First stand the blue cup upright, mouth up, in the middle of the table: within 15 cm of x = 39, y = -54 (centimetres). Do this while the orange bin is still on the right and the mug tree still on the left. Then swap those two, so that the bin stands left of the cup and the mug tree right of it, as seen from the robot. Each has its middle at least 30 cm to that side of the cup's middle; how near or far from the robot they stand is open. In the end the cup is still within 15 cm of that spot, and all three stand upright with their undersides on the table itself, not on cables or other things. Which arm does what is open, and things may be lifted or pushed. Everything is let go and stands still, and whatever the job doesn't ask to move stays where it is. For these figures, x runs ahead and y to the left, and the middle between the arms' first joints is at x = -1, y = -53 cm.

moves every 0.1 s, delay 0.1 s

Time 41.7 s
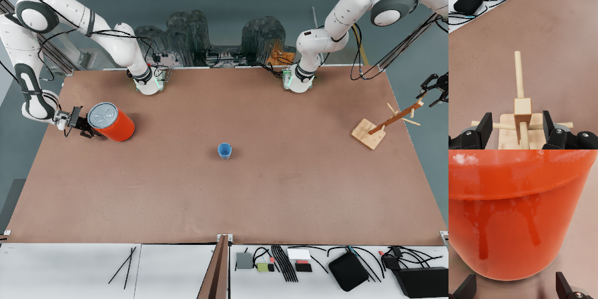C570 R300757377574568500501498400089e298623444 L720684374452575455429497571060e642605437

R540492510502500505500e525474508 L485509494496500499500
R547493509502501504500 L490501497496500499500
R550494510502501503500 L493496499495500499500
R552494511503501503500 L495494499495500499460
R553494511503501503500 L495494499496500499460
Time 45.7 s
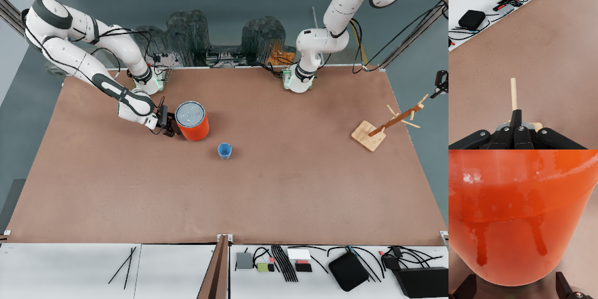C570 R423755378571570504505500400089e324619417 L715668372452574452430500571000e639600450

R499499505 L512501508500501500540
R498499505 L523502516500501500540
R498500504 L531503519500502499540
R497500504 L535503518500501498540
R497500504 L533504513500502498532
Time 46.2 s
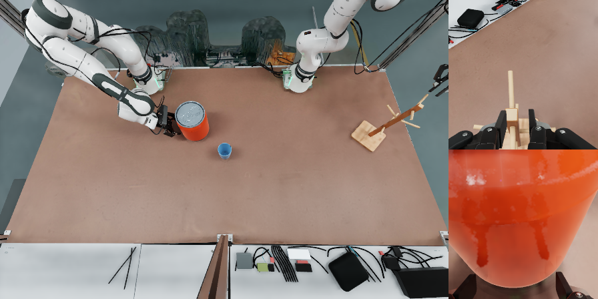C570 R423755379572570504507499400089e324619417 L719667377451574453430499571035e641601447

R497500504 L528504507500502498519
R497500502 L521503502499502498505
R498499501 L513507496
L506508492498502499500
L502509490497502500500
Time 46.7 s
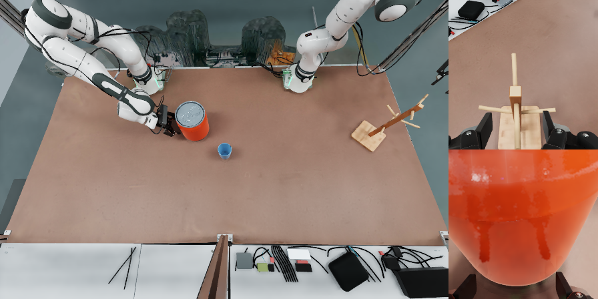C570 R423755380571570505507500400089e324619418 L726668382452575455430498571060e644604441

L501510490497501500500
L501511490496501499500
L500511490496501499500
L500511490496500499500
L502510491496500499500
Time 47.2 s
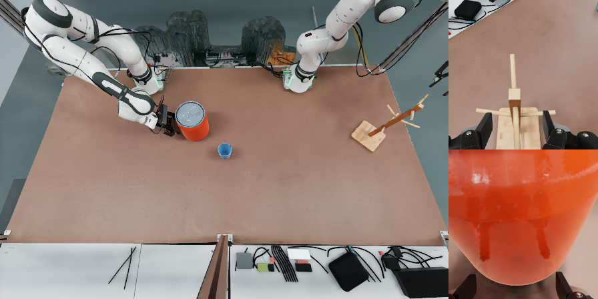C570 R423755379571570505507500400089e325618418 L724670380451575456431497572060e644604440

L503508492496500499500
L504507493496500498500
L505506493496500498500
L505506493496500498500
L503505494496500499500
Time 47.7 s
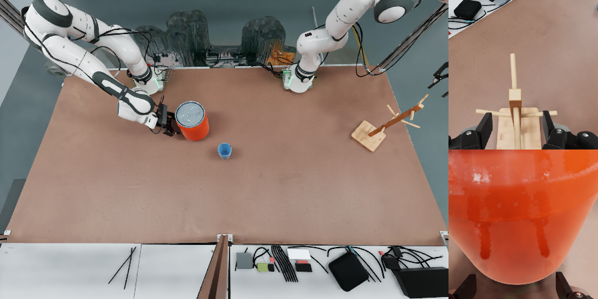C570 R422755380571571505507500400089e325618419 L724671379451575456431497572060e644604440

L502503496
L502501499
L502500500
L502499501
hold
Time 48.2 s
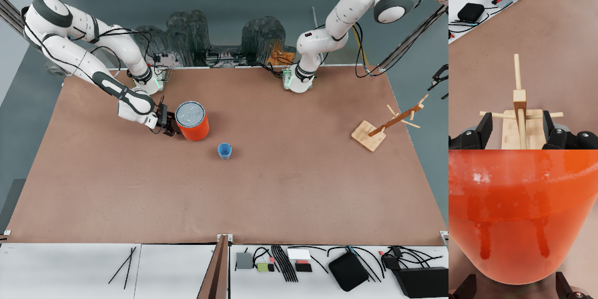C570 R422755380571571505507500400089e325618419 L725672378452574454431500572060e644604440

hold
hold
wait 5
R512500501499500500500 L492510493
R524500503 L485522487
R523500502 L485522487
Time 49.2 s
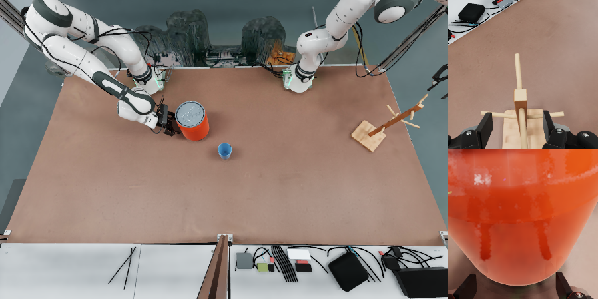C570 R423755380571571505508500400089e326618418 L725673377452574454431500572060e644604440

R533500502499500500500 L479528484
R542500502 L475530484
R550499503500500498500 L473531483
R557500503 L475526486
R559501503502500497500 L477518489
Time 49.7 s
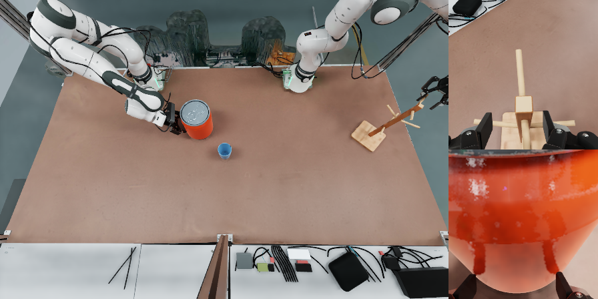C570 R434754382568573506510498401089e331619413 L720684371452576456431499572060e642604438

R559502501502501497500 L481510493497500501500
R558503499502501497500e517538461 L485503496497500501500
R556505497502502497500 L488499498496500501500
R554507497502502497500 L490496499496500501500
R554509497501501497500 L491496500496500501460
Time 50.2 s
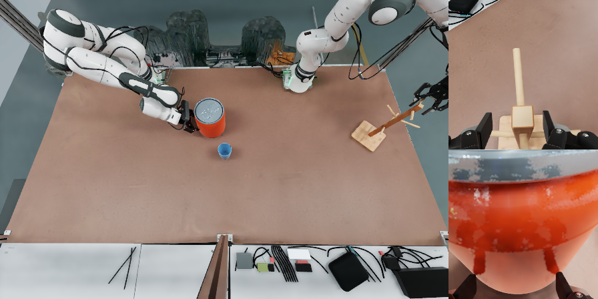C570 R453752384568573507513498401089e340625404 L717689368452576456431499573060e641604437

R554510496 L491496500497500501460
R554510495 L491496500497500501460
R554510496501501498500e539526479 L491497500497500501460
R553510496501500499500e542522484 L493497500498500501475
R552512495 L495497500499500501477
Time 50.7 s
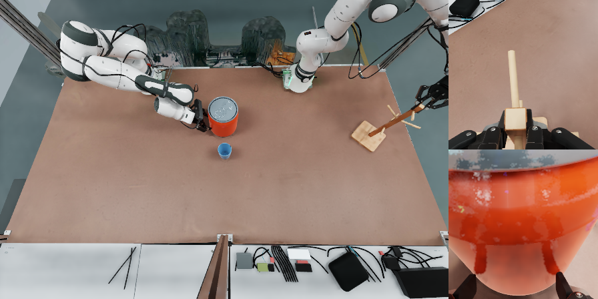C570 R471752386569572509514498401089e351631398 L716689368452575455431500573023e641604439

R551512496 L497497500500500500477
R550512497501500500500 L499497500500500500477
R550513497 L501497501
R549513496501499499500 L502490502
R549513495 L503483502
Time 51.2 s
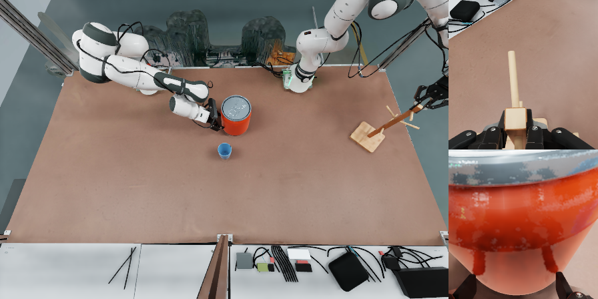C570 R490752387569572510515498401089e368632398 L714689367451574453431501573023e640603441

R548513495501499500500 L503477502
R547514495501499501500 L503467503
R547514496501498501500 L502460503
R545513496 L501455503503500501490
R544512495499498501500 L500462504503500501490
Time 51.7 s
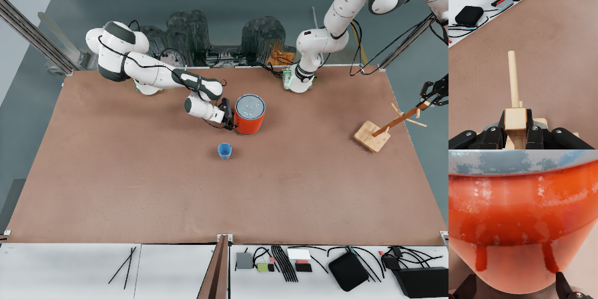C570 R509752389570570513518500402089e385634401 L715682367452574452431503572023e640601444

R543513495 L500471504504500501490
R542515495499498502500 L500480504504500501490
R542517495500498502500 L499488503504500501490
R542519495500497502500 L499493503504500501490
R542520494499497502500 L499496503504500501490
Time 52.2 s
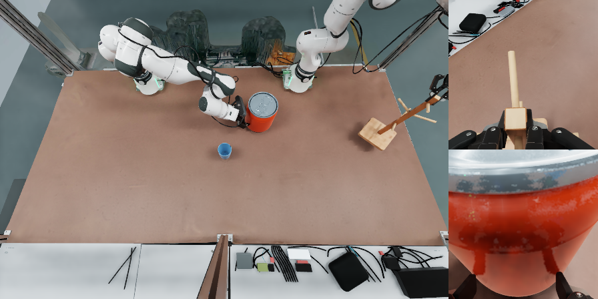C570 R530750392570570516522500402089e401637410 L715672367452573451431504572023e640600448

R543523493499497502500 L499496503504500501490
R543526493499497502500 L499496503504500501490
R540530492 L499496503504500501490
R531533490 L499496502504500501490
R526535489500499501500 L501498501503500501490
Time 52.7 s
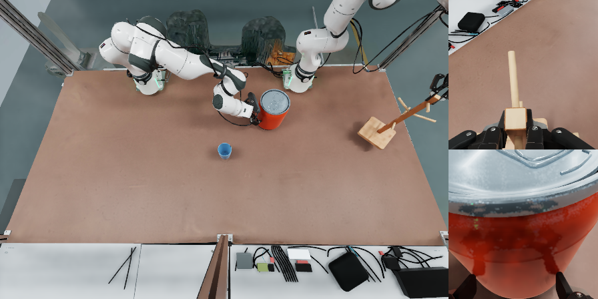C570 R547747396568571519527499404089e412641418 L714671368452573452431502572023e640600448

R520536487 L502500501
R516536486500499502500 L502503500
R513536486 L503505500
R510536487 L503505500
R508535487499500502500 L503505499
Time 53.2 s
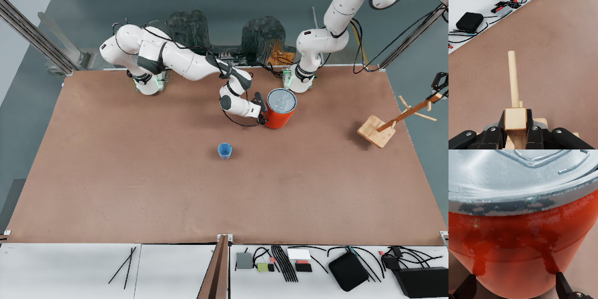C570 R555747397568570521529500404089e417646421 L714669368451574453431500572023e640600448

R507535487 L503504499
R505536487 L502503499
R505537487498500503500 L502501499
R503537487498500503500
R500537487498500503500 L501498500
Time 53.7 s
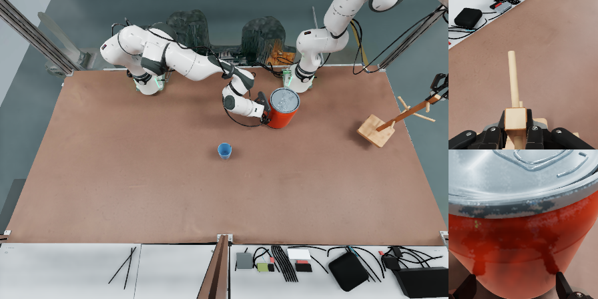C570 R560747397568570522530500405089e420649422 L714671368451575455431499572023e640601447

R497538487499500503500 L500498500
R495538486
R494538486499501503500
R494538486498501503500
R494535488
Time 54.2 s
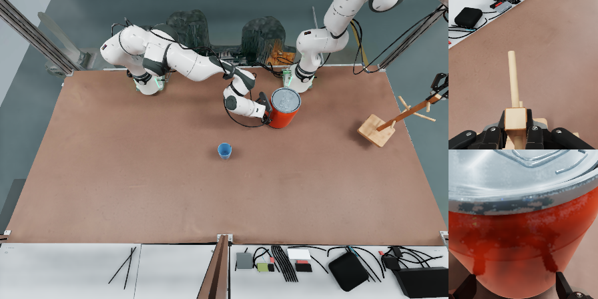C570 R561748397568570522531500405089e421651422 L715671368452575455431499572023e640601446

R495528491
R497518495
R499507498
hold
R500495501
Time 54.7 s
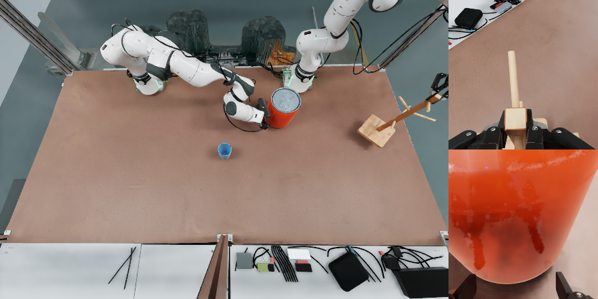C570 R559757394566572521530500405089e422657421 L715671368452575454431499572023e640601446

R499496501
R497497501
R496498501
R496498501
R496498501
R496498501
R496498501
R496498501
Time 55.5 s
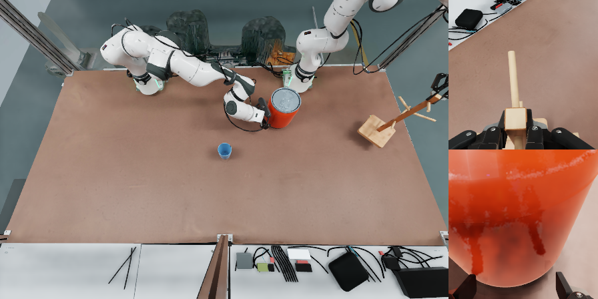C570 R560756394567572520530499405089e422657422 L715671368451574454431500572023e640601446

R496499502
R496500501
R497501500
hold
hold
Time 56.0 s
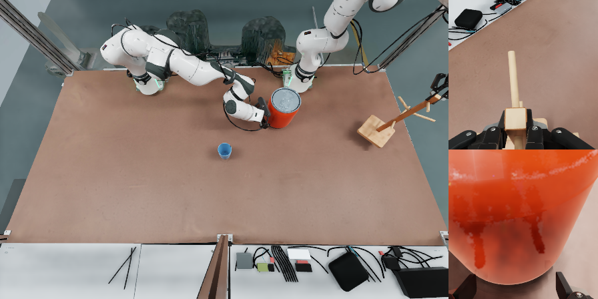C570 R559756394566572520530499405089e422656422 L715671368451574454431500573023e640601447

hold
R502500501
R502499501
R489494497 L490498494
R475488493 L481497488500501500490
R469485491 L476496485
R460480490 L468496481501501499490
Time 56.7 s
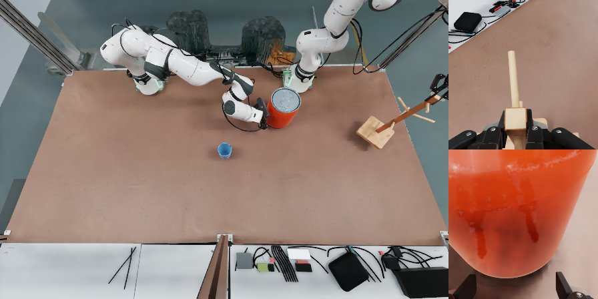C570 R556755392566572520529500404089e420653420 L712670366450573454432500574023e639600448

R456478491 L463496481
R453477492 L458496481502501499490
R452477493499501501500 L455495481
R451478492499502502500 L454495482502501500490
R452478493499503503500 L455496483502501499490
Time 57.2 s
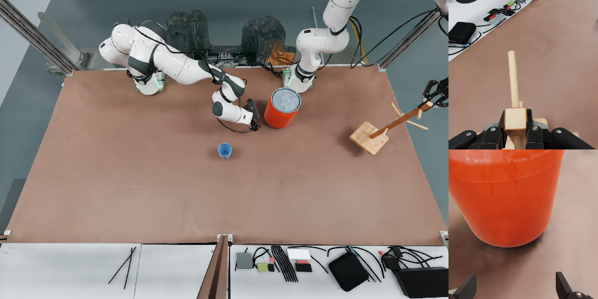C570 R542748387566572520528500404089e410641415 L698668357449573455435501576023e637598457

R452478493498503503500 L456496484
R453477492498504503500 L457497485502501498490
R454477492498504503500 L457497485
R454477491498505504500 L457497487502500499490
R454476491498505504500 L457498487502500498490
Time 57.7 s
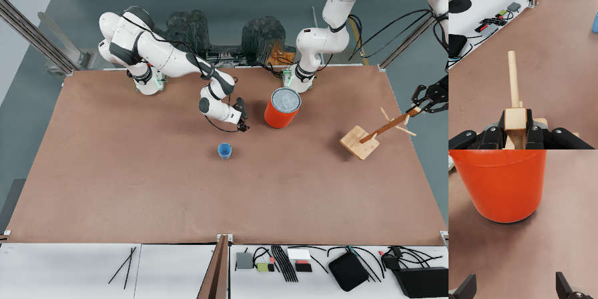C570 R524742382563576515523501403089e400628417 L681666349447573457438501578023e636597466

R455476491498505504500 L457498488
R455475490499506504500 L457498488502500498490
R455475490499506504500 L457498489
R455474490500507504500 L458499490502500498490
R456474490500506504500 L458500491503500498490
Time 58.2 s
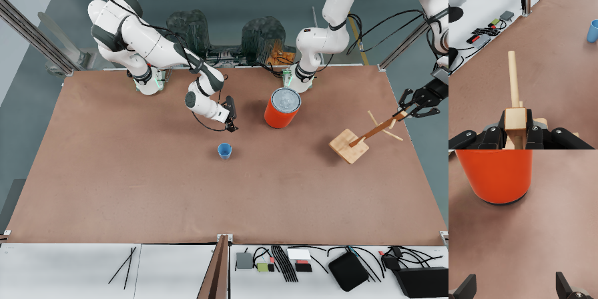C570 R508735377560580509516499401089e391617423 L663663343445572458440501580023e635597472

R456473491501506504500 L457500491503500498490
R457472491501506504500 L458500491503500498490
R457472491501506504500 L458500492502499497490
R457472491501505504500 L458500493502499497490
R458472492501505504500 L458500494502499497490
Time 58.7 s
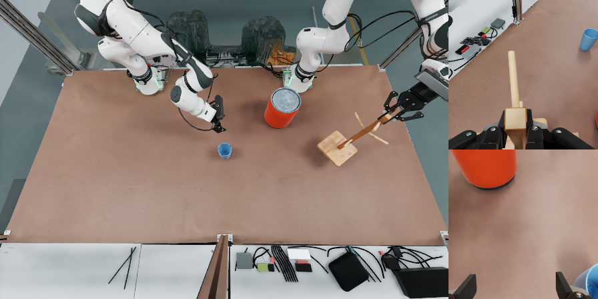C570 R493729372556583504508499400089e384609430 L647661339444572460442500582023e634597475

R457472491501505504500 L457499496
R457472491501505504500 L458500496502499498490
R458472491501505504500 L458500496
R458472491500505504500 L458501496502499498490
R458471491500505504500 L458500496501499498490
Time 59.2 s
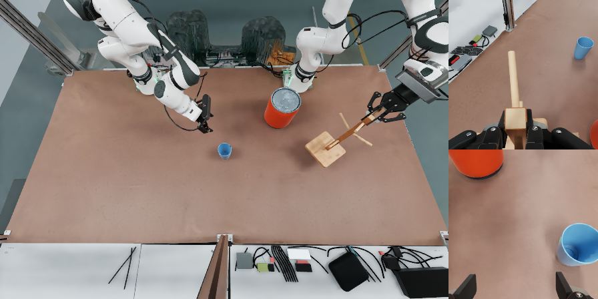C570 R476722367552585500499500400089e376602439 L629658337443573462444500583023e633597478

R458471491500504505500 L458500497501499498490
R458471491501504505500 L457500497501499498490
R458471491501505504500 L456500498
R459471490501505504500 L456500498501499499490
R458472491500505504500 L456499499
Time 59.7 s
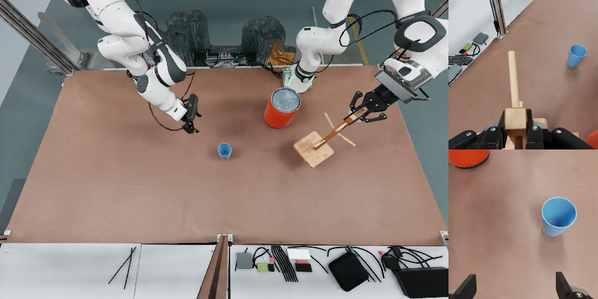C570 R460714362548588496491500400089e370598448 L610656336443574463447501585023e632597480

R458472491500505504500 L457499499501499500490
R459472491500505504500 L457499499
R458471491501505505500 L456499500501499500490
R458471491501505505500 L455499500
R459471491501505504500 L454498500
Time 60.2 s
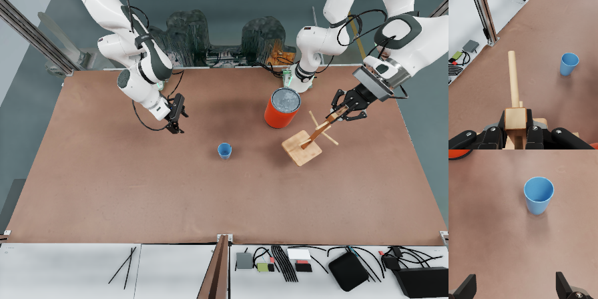C570 R443708358543590493483501401089e365596457 L593654337443574465449501586023e630597480

R458471491500505504500 L454498501501498501490
R458472491500505504500 L454498502
R457472491500505504500 L454499502501499502490
R457473492501506504500 L454499503
R457473492501506504500 L454500503
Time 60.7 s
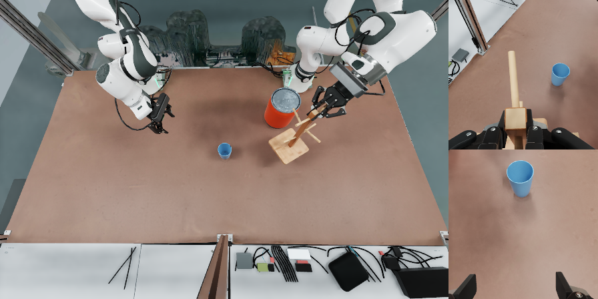C570 R426701354538592491475501403089e363596464 L574652339443575466450501587023e629597480

R457473492501506504500 L455500502501498501490
R457473492501506504500 L454500502
R456473492501505504500 L454501502501499501490
R457473492501505504500e491500511 L454501501
R457473491501506504500e491500509 L454502500
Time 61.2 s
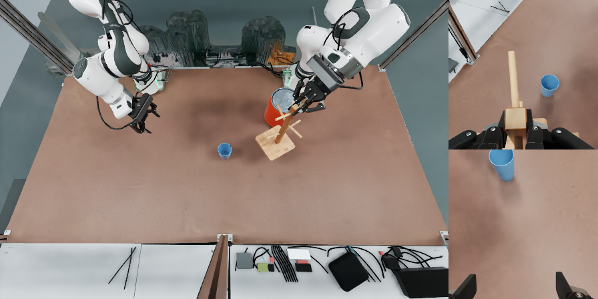C570 R409695351533594489466502406089e361596469 L556650343442574467452502588023e627597481

R457472491501506504500 L453502499502499501490
R459472491501505503500 L452503498
R459472491501505504500 L451504497
R457473491501506504500 L449503495
R455473491501506504500 L449503494
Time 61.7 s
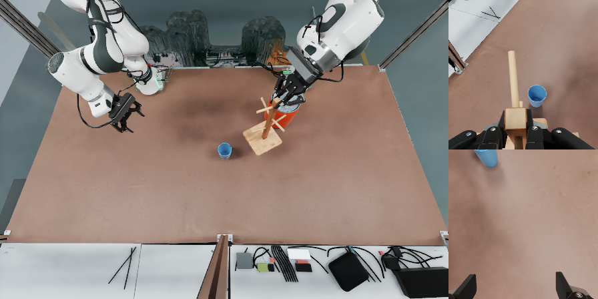C570 R389689349528595488457502410089e358596473 L538648350441574468454501589023e625597481

R455474491501506504500 L448503493502499500490
R454474492501506504500 L449504493
R454474492501506504500 L449505493
R454473493502506504500 L449505493
R453473493502507504500 L449506494501499499490
